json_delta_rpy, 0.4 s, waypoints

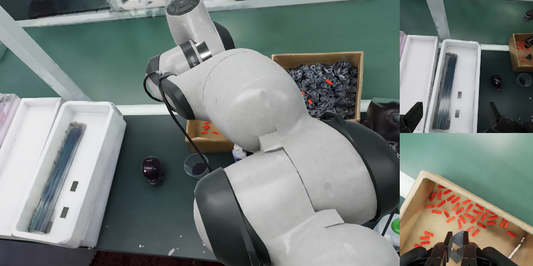R 676 26 56, 1 0 -100, 52 -85 0, 19. L 352 368 396, 49 0 -87, 3 -100 1, 89. Camera 153 -195 866, 45 28 -85, 13 -96 -25

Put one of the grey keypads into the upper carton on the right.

{"right": {"position": {"x": -6.9, "y": -9.0, "z": 62.0}, "rotation": {"roll": -0.1, "pitch": 0.3, "yaw": -0.3}, "grip": 0.00}}
